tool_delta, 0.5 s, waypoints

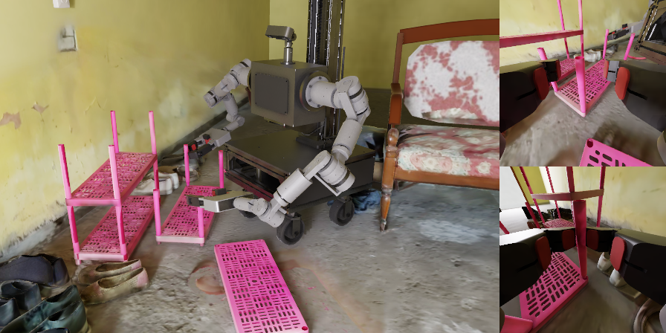R -364 807 2391, -69 28 -67, -68 7 73, 3. L -207 788 1775, -54 26 80, 84 9 54, 106. Camera 1042, 0 34 94, 100 0 0

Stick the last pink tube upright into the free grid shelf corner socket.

R495500501500500500497 L496501500500499500499
